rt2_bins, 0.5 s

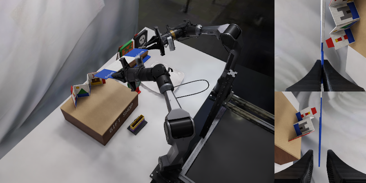R 404 -101 325, 46 87 -14, 43 -8 90, 17. L 391 182 360, 87 28 -40, -44 9 -89, 2. Camera -109 693 1158, 36 -49 -79, -81 -59 0

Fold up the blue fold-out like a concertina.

0 132 138 129 126 128 124 210 128 128 128 128 128 128 255
